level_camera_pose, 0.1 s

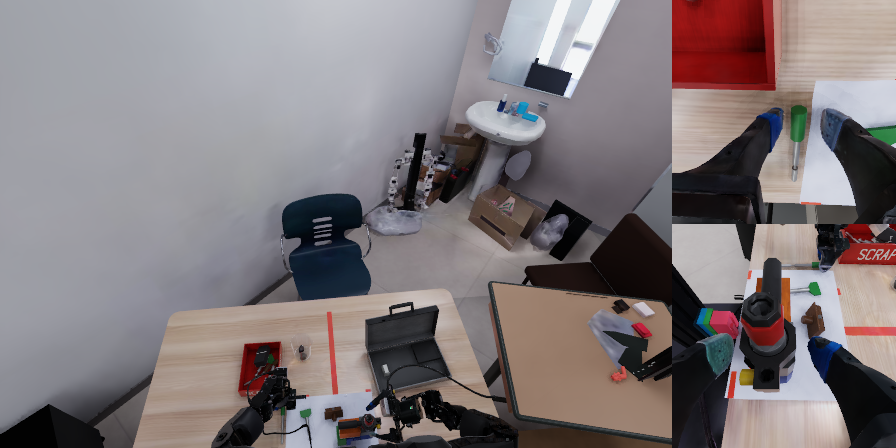R 90 1109 279, -88 47 -9, -10 2 99, 61. L -189 1244 358, 0 100 3, 100 0 6, 32. Camera 1256, -1 71 70, 100 1 0
R523777320412547491490502599061 L453811340500600503600500506032

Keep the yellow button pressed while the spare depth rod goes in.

R523777320412547490490502599062 L453811339500600503600500506032
